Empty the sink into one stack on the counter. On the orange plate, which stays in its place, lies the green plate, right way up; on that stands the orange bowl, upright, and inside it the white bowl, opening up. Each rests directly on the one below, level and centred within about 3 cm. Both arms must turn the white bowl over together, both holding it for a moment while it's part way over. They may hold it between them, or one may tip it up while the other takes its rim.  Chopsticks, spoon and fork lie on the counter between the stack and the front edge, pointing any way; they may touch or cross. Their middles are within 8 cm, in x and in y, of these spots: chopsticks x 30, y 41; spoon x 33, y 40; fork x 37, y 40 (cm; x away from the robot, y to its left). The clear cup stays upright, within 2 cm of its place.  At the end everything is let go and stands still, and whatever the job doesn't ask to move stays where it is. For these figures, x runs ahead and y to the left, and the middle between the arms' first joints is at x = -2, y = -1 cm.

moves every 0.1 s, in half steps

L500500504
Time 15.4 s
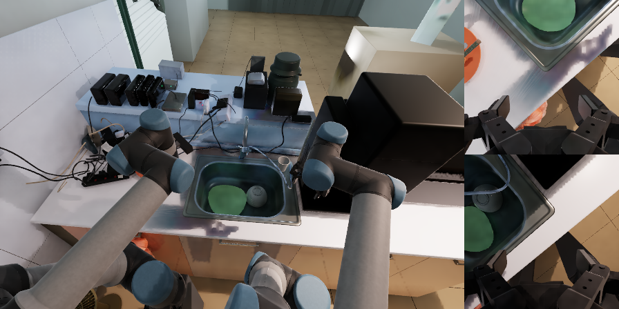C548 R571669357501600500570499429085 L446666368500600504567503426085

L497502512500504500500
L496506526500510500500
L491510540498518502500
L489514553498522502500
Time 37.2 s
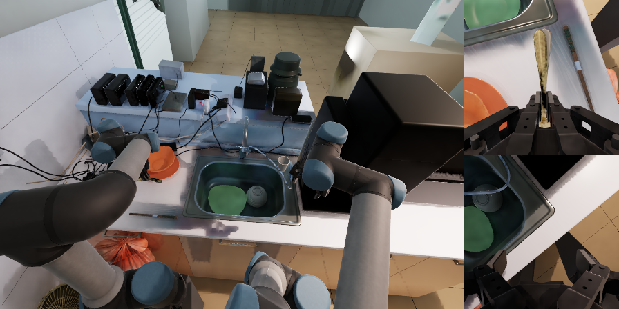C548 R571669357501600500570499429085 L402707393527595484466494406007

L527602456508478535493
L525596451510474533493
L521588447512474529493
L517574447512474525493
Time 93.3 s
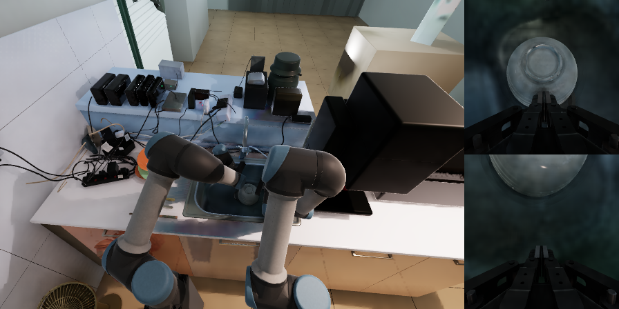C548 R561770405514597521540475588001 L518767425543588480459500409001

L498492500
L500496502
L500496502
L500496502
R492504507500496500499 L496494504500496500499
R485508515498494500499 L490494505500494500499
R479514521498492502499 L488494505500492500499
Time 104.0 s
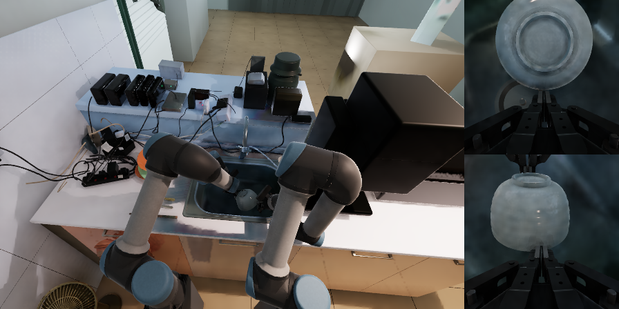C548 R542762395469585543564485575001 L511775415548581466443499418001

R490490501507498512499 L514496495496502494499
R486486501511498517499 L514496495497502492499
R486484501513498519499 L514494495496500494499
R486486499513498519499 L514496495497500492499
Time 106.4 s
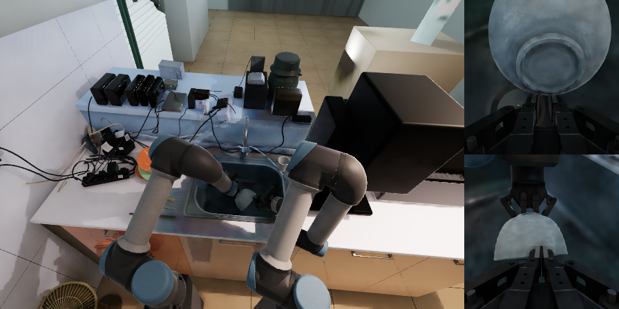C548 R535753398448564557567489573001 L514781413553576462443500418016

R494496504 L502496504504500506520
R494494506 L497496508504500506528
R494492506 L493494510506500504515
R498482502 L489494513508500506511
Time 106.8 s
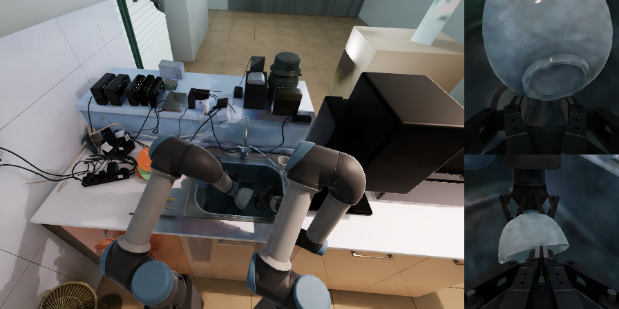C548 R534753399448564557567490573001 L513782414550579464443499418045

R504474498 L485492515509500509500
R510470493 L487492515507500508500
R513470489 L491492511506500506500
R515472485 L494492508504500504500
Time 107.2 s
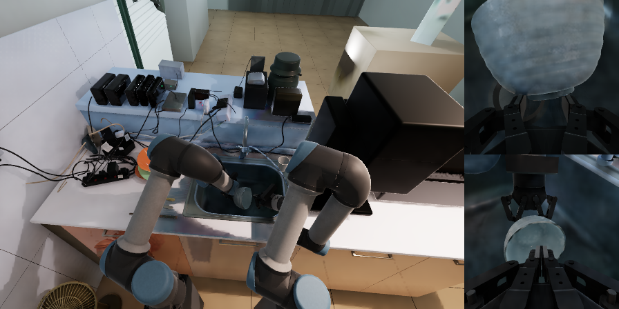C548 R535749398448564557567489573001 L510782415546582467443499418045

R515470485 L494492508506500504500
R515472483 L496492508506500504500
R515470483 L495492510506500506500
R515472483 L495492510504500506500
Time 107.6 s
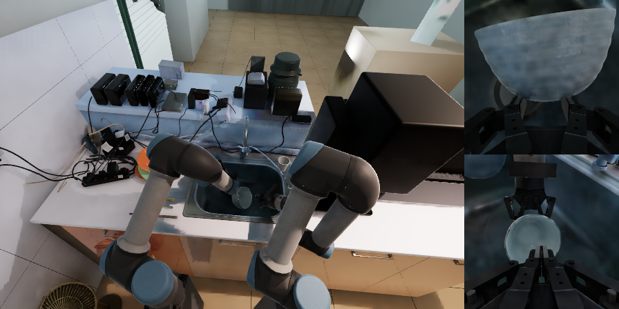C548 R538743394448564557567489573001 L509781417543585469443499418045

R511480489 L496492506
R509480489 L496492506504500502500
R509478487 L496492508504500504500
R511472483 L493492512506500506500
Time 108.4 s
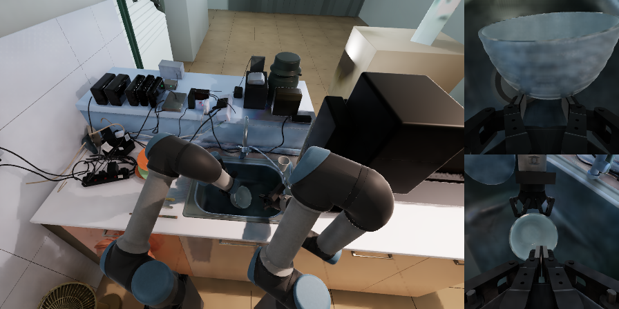C548 R541735389448564557567489574001 L506781419538589473443499418045

R509478487 L496492508504500504500
R504488492 L494482508506500506500
R502496496 L489474509507500510500
L487466513511500515500
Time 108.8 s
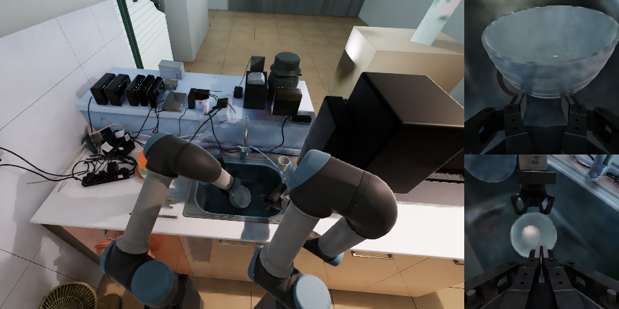C548 R542733388448564557567489573001 L504778420533592477443499418045

L487470513511500513500
L494468504507502508500
L496466494506504504500
L501462488504506504500
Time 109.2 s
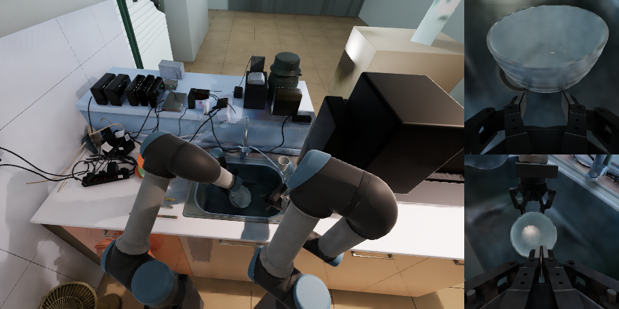C548 R542733388448564557567489573001 L502773420527594480442500419045

L499464488504508502500
L501464490502508502500
L501468490502506502500
L501468490502504504500
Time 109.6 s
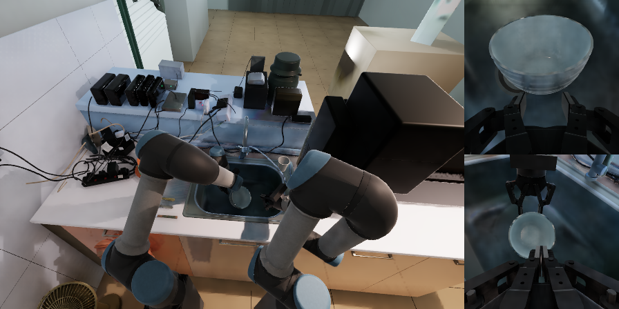C548 R542733388448564557567489573001 L502768418525595480439499421045

L500478494
L500478494502504502500
L500480494
L501476492504506500500
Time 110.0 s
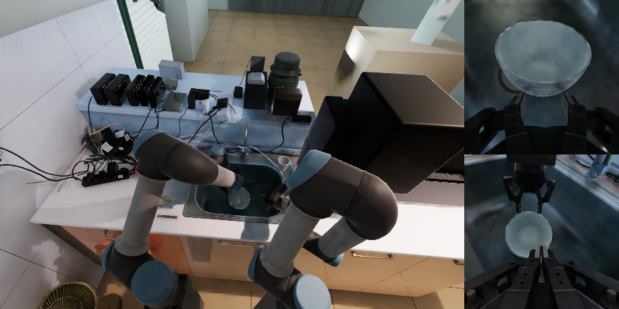C548 R542733388448564557567489573001 L502765417523595480437499422045

L500478494
L500480494502504502500
L500482496
L500484496502502502500
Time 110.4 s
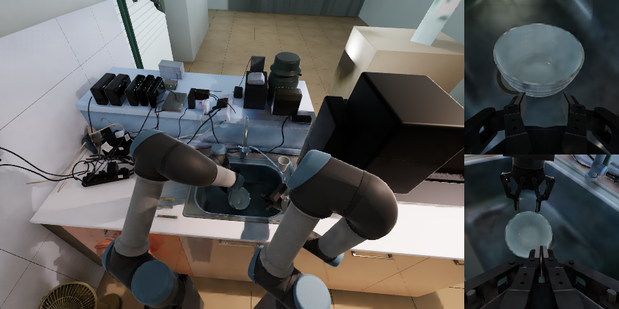C548 R542733388448564557567489573001 L501762416522596481436499423045

L502484496
L502484496502504500500
L502486498
L500486498
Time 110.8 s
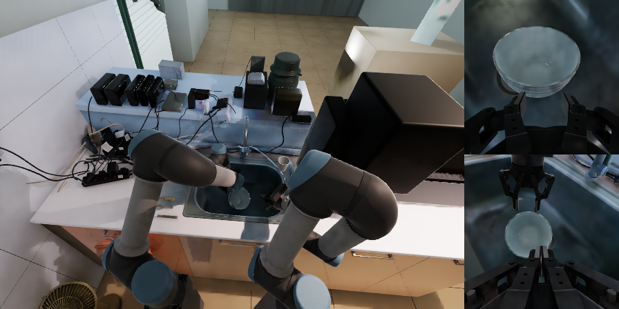C548 R542733388448564557567489573001 L501760415521596481434499425045

L500486498502502500500
L500488498
L502490498
L502490498
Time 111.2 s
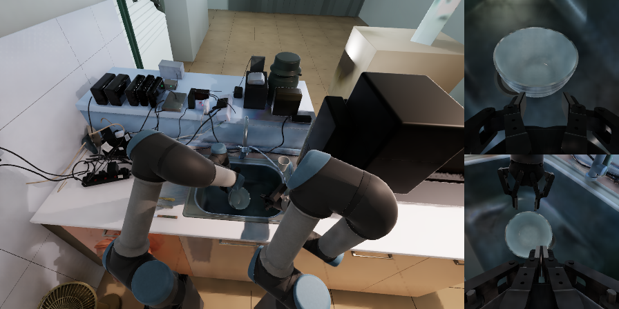C548 R542733388448564557567489573001 L501759415521596481434500425045

L502490498502502502500
L500490498
L500490498
L500490498
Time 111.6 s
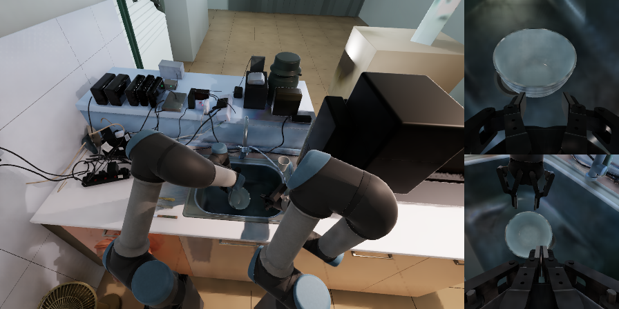C548 R542733388448564557567489573001 L501758414520596482433500425045

L500490498
L502490498
L502490498
L502490498502502500500
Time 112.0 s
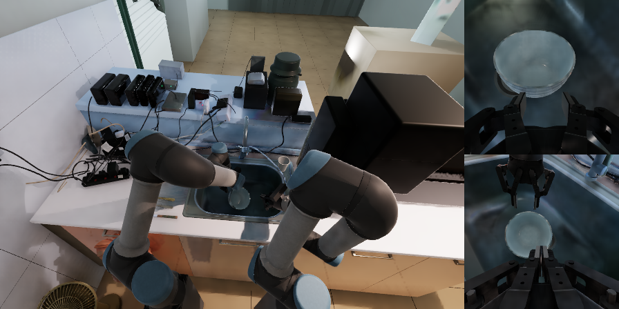C548 R542733388448564557567489573001 L501757414520596482433500426045

L500492498
L500494498
L502494500
L502494500
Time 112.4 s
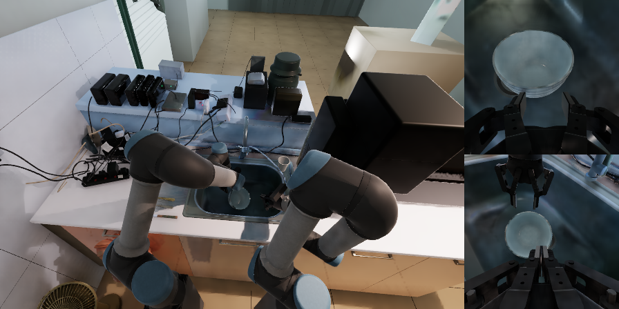C548 R542733388448564557567489573001 L501757414519596482433500426045

L502494502
hold
hold
hold
hold
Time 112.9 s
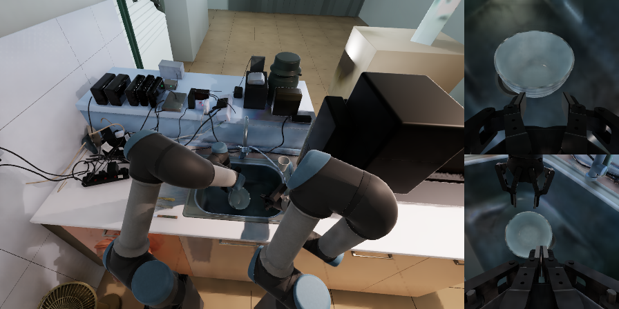C548 R542733388448564557567489573001 L501756414520596482433500426045

L493496492504502504490
L487492481507504510490
L482488475509506513491
L484488475509506513500
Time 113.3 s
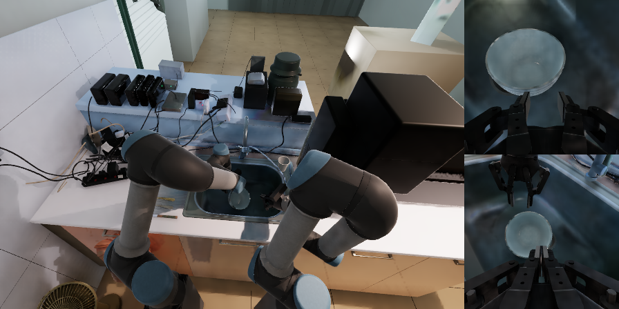C548 R542733388448564557567489573001 L499755411514598486431499428036

L482488475509506513500
L487492481507504508500
L497496480509504509500
L506498476509504511500
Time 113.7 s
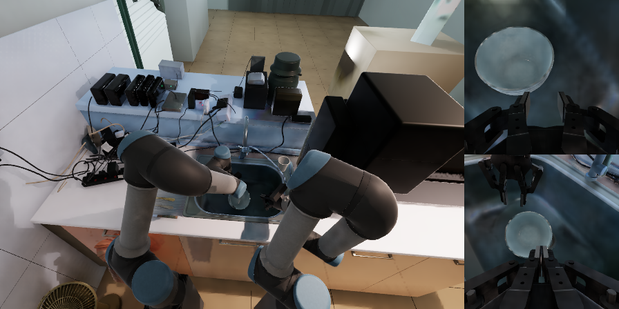C548 R542733388448564557567489573001 L497753407507599491429499430036

L510498469511506513500
L510496469509506513500
L510498471509506511500
L505498478507504508500
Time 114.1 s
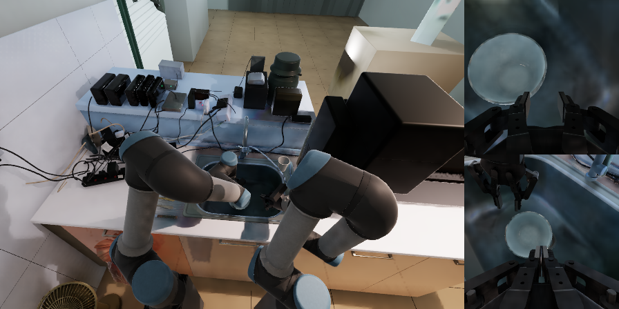C548 R542733388448564557567489573001 L499753402499600497426498433036

L507506484506502506500
L511510487506502506500
L513512485506502506500
L511514485504502506500
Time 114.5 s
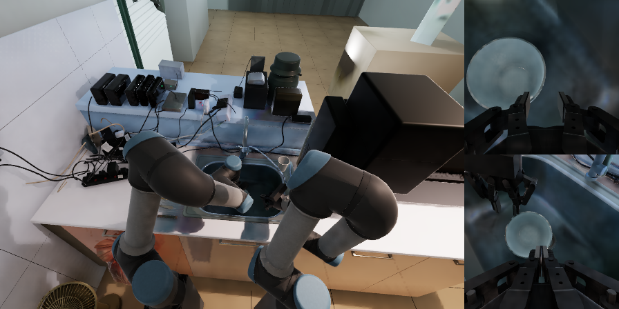C548 R542733388448564557567489573001 L501754399496600501425497434036

L509514487504502506500
L509514489
L507512490504502504500
L505512490
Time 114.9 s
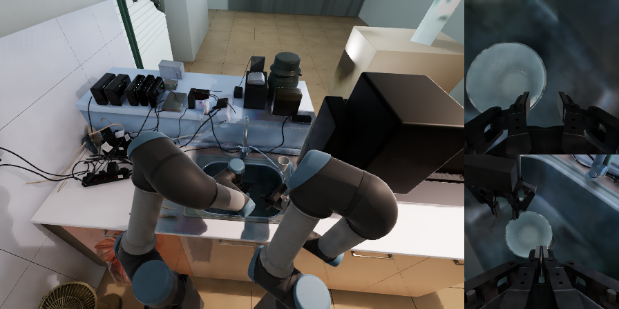C548 R542733388448564557567489573001 L503755398494600503425497434036

L505512490502500504500
L503514490500500504500
L504514492502500504500
L503512492502502504500
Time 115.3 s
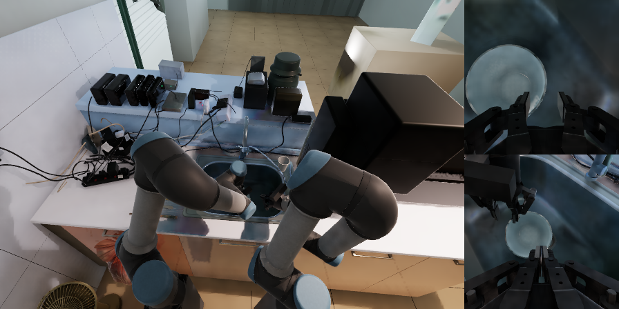C548 R542733388448564557567489573001 L504756397492600505424497435036

L503512492
L501512492
L500512494500500504500
L500510494
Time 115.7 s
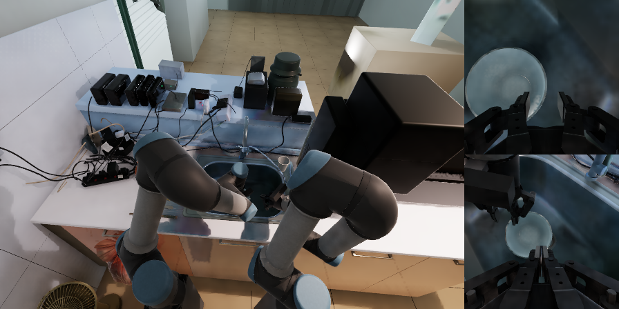C548 R542733388448564557567489573001 L505756396490599506424496435036

L500510494
L500510494
L500510494500500502500
L500510494
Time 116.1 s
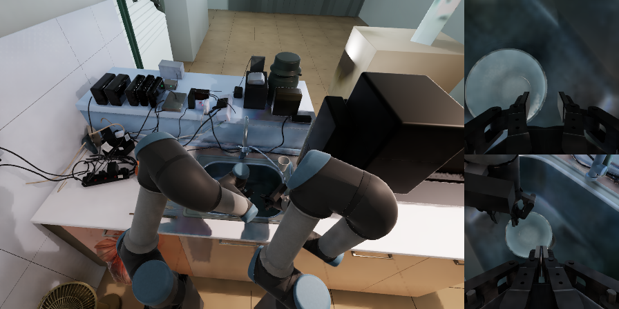C548 R542733388448564557567489573001 L505757395490599506424496435036

L500510494502502504500
L500510494
L501510492
L500510494
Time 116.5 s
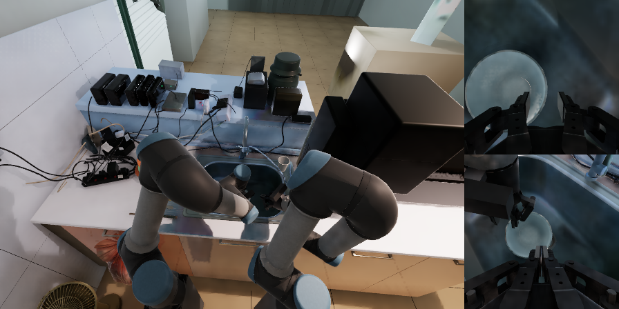C548 R542733388448564557567489573001 L506757395489599508423496436036

L500510494
L498510496
L498508496
L498508498
L498506498
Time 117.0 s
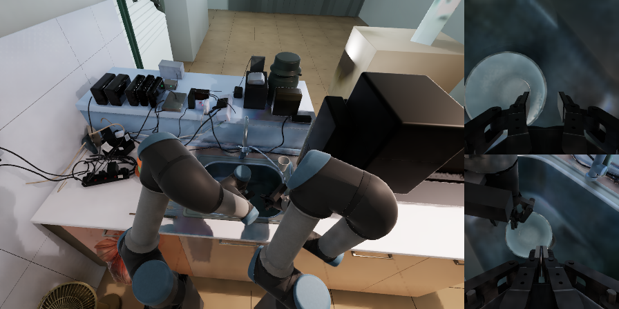C548 R542733388448564557567489573001 L506758394488599507424496436036

L498504498
hold
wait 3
L500514500
L498524502
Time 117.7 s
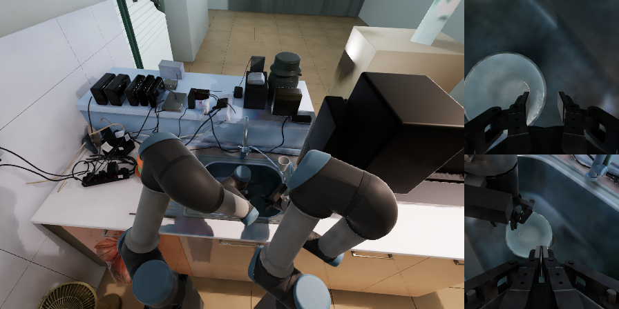C548 R542733388448564557567489573001 L506759394488599507424495436036

L496534502
L494532502
L494534502
L494534504
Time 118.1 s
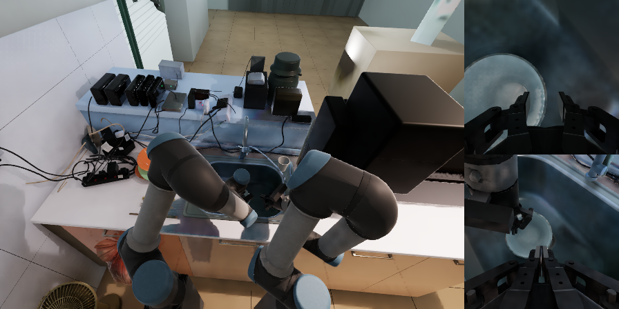C548 R542733388448564557567489573001 L505765395488599507424495436036

L494530504
L494522502
L496514502
L498508500500500500476
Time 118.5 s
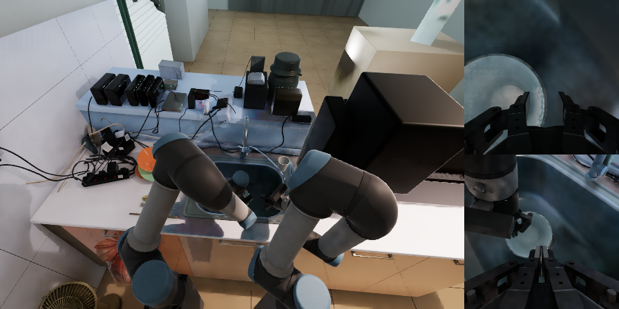C548 R542733388448564557567489573001 L504769395488599507424495436035

L498502502500500500476
L498500502500500500477
L498500502500500500493
hold
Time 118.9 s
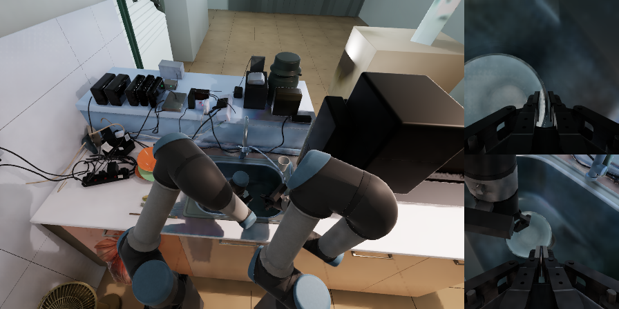C548 R542733388448564557567489573001 L504769395488599507424495436012

hold
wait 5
L502498500500500500488
L502498500500500500488
L500498500500500500488
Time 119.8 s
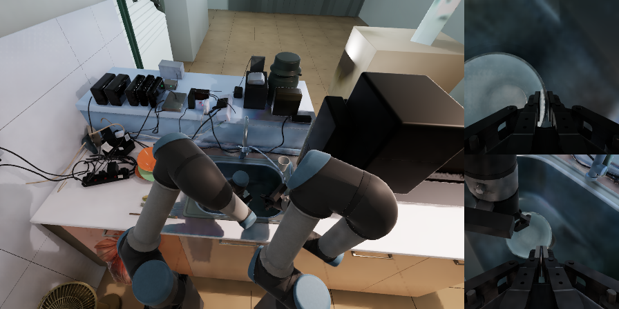C548 R542733388448564557567489573001 L504769395488599507424495436009

L500500500500500500491
L500500500500500500491
L500500498500500500491
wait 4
L500492498
L500484498
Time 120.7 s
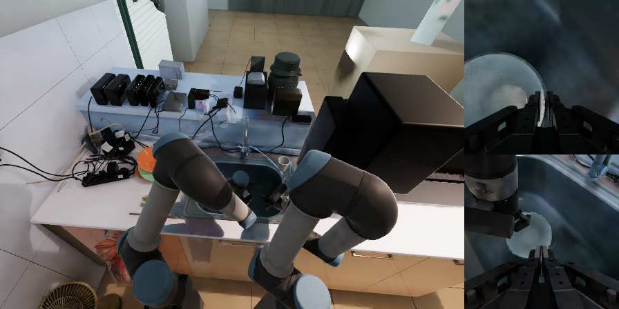C548 R542733388448564557567489573001 L504769395488599507424495436009

L496464498
L490450495
L480428505
L469418514
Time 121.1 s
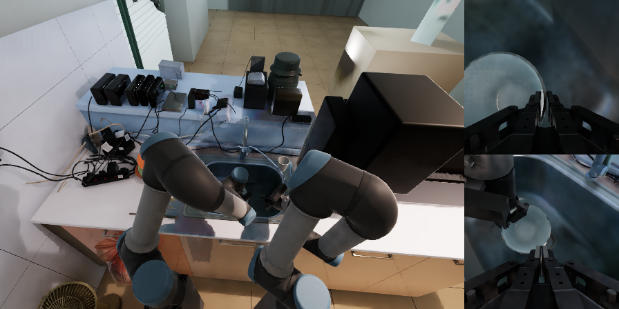C548 R542733388448564557567489573001 L502760395488599507424495436007

L462410524
L462410526
L464410526
L464408526
